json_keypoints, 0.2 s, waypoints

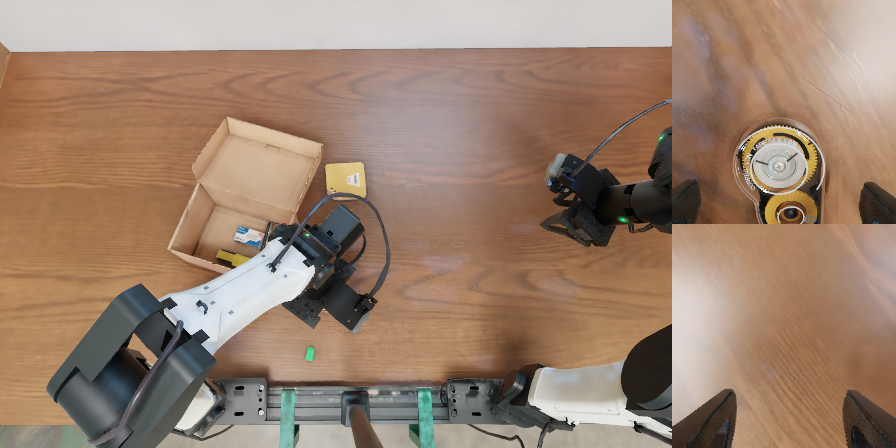R 298 -331 145, 22 35 -91, 82 -57 -2, 49. L 178 55 38, -10 -13 -99, -81 58 0, 75. Camera 65 33 785, 32 0 -95, 0 -100 0
{"right": {"points": [271.7, -372.5, 254.2, 269.8, -311.0, 145.6, 326.3, -350.0, 144.2]}, "left": {"points": [190.1, 71.2, 156.2, 139.5, 82.8, 38.1, 216.6, 27.6, 37.7]}}

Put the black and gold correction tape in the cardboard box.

{"right": {"points": [271.8, -372.4, 254.2, 269.6, -310.8, 145.5, 326.7, -350.1, 144.2]}, "left": {"points": [186.6, 69.4, 136.5, 134.5, 80.7, 18.9, 213.4, 27.3, 17.4]}}
